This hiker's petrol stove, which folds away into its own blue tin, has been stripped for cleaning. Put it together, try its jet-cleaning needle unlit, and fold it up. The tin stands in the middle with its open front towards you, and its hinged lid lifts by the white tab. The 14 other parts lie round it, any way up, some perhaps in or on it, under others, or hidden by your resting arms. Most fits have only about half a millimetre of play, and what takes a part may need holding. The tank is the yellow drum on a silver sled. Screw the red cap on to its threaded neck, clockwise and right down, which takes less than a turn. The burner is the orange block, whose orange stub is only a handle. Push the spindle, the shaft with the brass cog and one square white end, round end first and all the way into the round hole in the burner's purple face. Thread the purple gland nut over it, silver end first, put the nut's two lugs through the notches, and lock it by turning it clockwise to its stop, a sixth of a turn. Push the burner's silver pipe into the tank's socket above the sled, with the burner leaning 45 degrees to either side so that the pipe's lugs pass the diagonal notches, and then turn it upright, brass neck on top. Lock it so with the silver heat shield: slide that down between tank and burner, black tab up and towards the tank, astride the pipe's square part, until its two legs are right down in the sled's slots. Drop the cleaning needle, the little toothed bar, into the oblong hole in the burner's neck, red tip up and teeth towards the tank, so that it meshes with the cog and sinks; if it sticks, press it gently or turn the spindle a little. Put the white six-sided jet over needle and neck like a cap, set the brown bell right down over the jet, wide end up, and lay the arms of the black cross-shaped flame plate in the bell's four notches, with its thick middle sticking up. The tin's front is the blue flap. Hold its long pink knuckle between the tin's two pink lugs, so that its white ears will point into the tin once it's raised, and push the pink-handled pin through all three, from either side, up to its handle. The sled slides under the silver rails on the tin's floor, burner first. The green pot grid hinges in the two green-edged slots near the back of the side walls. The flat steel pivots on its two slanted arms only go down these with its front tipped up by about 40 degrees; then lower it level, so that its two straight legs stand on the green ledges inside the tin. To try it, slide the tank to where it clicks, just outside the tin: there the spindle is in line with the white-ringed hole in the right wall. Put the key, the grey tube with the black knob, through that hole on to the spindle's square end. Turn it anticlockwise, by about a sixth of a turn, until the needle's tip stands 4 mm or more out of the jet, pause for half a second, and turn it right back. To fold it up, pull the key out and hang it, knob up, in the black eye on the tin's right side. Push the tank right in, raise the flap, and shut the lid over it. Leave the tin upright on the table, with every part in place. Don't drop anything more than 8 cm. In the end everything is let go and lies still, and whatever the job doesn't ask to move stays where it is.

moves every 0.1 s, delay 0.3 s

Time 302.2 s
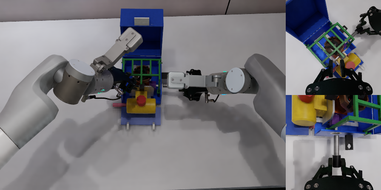C564 R528747378449577537504459591018e592667286 L493724372543577548574500433016e413671281

hold
hold
hold
R497501500
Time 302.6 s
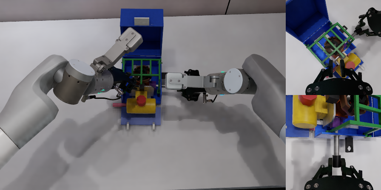C564 R527747378448577537503458591018e592667286 L493724372543577548574500433016e413671281

R494501500
R493500499
R493500499499500501490
R492500499
R493500500
R496500500
